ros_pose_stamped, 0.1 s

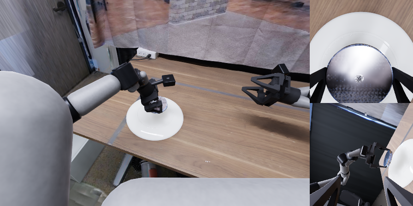R 470 -259 215, 34 94 8, 34 -4 -94, 60. L 507 51 87, 15 -44 -89, -98 -18 -7, 84. Base. Camera 64 60 544, 70 0 -72, 0 -100 0
right_pose: {position: {x: 0.4698, y: -0.2588, z: 0.2152}, orientation: {x: -0.677, y: 0.005, z: -0.249, w: 0.693}}
right_gripper: {position: 0.0595}
left_pose: {position: {x: 0.5068, y: 0.0513, z: 0.0873}, orientation: {x: 0.741, y: -0.628, z: 0.205, w: 0.123}}
left_gripper: {position: 0.0838}
base: {forward: 0.0000, left: 0.0000, turn_left: 0.000}

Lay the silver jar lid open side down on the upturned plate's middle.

right_pose: {position: {x: 0.4698, y: -0.2587, z: 0.2151}, orientation: {x: -0.677, y: 0.005, z: -0.249, w: 0.693}}
right_gripper: {position: 0.0602}
left_pose: {position: {x: 0.5070, y: 0.0555, z: 0.0816}, orientation: {x: 0.748, y: -0.626, z: 0.185, w: 0.119}}
left_gripper: {position: 0.0735}
base: {forward: -0.0002, left: 0.0001, turn_left: 0.000}
